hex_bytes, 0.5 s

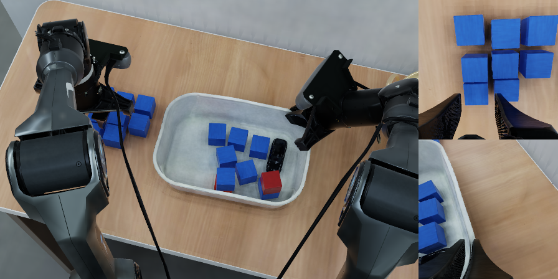R 151 890 472, -60 73 32, 57 11 82, 10. L -206 890 465, 0 100 -3, 97 0 -25, 37. Camera 959, 0 90 43, 100 0 0

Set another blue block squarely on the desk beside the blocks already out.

800800800800800800F288B4A6B773823815C3397D
